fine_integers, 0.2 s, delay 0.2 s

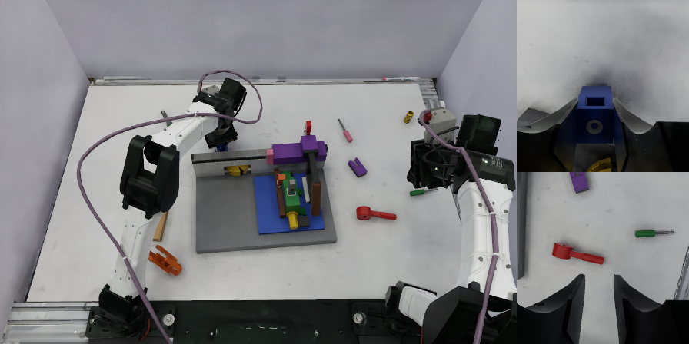R 275 -350 209, 63 13 -77, 19 -98 -1, 28. L 490 122 41, 46 20 -87, 39 -92 -1, 32. Camera -168 9 954, 52 0 -86, -1 -100 0
27462,-35025,20866,-28734,-2727,-10452,2828,48989,12244,4124,-28755,-5735,-7706,3175

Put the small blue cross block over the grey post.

27456,-35022,20850,-28745,-2714,-10464,2817,48989,12246,4324,-28749,-5748,-7689,0
